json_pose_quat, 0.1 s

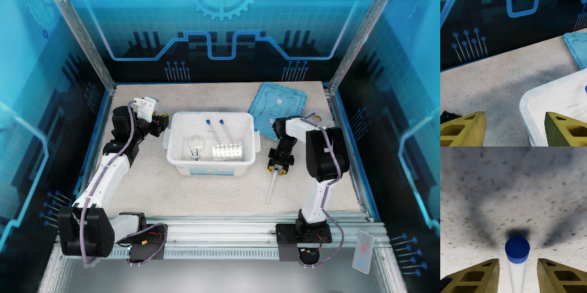R 249 -231 21, -37 12 -92, -35 -94 2, 26. L 380 225 251, 85 -39 -36, -42 -91 0, 43. Camera -165 2 959, 50 0 -87, 0 -100 0
{"right": {"position": [0.249, -0.231, 0.021], "rotation": [0.026, -0.965, 0.175, 0.195], "gripper": 0.026}, "left": {"position": [0.380, 0.225, 0.251], "rotation": [0.121, 0.806, -0.178, 0.552], "gripper": 0.043}}

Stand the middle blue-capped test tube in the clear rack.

{"right": {"position": [0.247, -0.231, 0.015], "rotation": [0.036, -0.960, 0.177, 0.213], "gripper": 0.020}, "left": {"rotation": [0.122, 0.805, -0.179, 0.553]}}
